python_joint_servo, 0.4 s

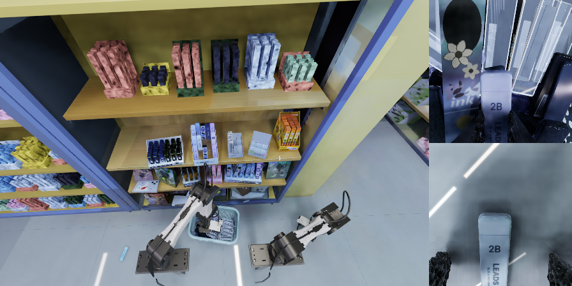R joints -66 201 126 -15 -2 -112, 164 -589 15, 2 0 -100, 72 -70 2, 74. L joints -36 182 75 17 -1 65, 214 76 65, -1 2 -100, -98 18 1, 19. Camera -103 1 1325, 63 -1 -78, -4 -100 -3
right.servo_j([-1.149, 3.502, 2.207, -0.263, -0.030, -1.955])
right.gripper.move(0.074)
left.servo_j([-0.623, 3.178, 1.304, 0.295, -0.025, 1.132])
left.gripper.move(0.019)

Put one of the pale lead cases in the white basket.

right.servo_j([-1.146, 3.493, 2.211, -0.295, -0.020, -1.953])
right.gripper.move(0.075)
left.servo_j([-0.626, 3.178, 1.304, 0.304, -0.016, 1.129])
left.gripper.move(0.000)
